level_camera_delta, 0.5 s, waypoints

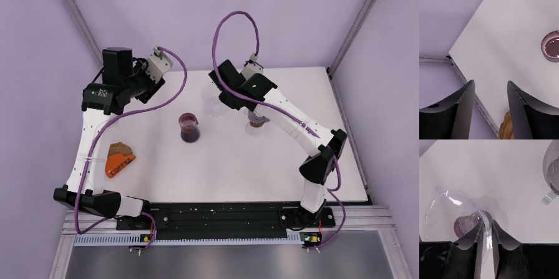R 42 656 535, 3 65 76, 82 42 -39, 9. L -220 577 528, 28 56 78, 64 50 -58, 41. Camera 939, -3 87 48, 100 4 0

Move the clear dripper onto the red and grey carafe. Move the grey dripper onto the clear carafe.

R380540509504477502491 L458500498494492501501
